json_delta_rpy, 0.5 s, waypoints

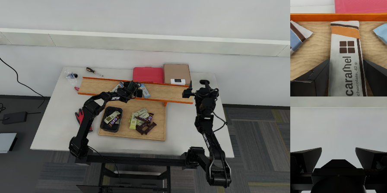R 369 -327 496, 100 3 9, -3 100 0, 80. L 485 87 180, 70 -1 -71, -2 -100 0, 44. Camera -164 -39 1213, 51 1 -86, 7 -100 3

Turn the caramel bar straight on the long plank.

{"right": {"position": {"x": 0.1, "y": 0.2, "z": 0.0}}, "left": {"position": {"x": 0.8, "y": -0.2, "z": -1.3}, "rotation": {"roll": 0.0, "pitch": -0.2, "yaw": 0.1}, "grip": 0.73}}
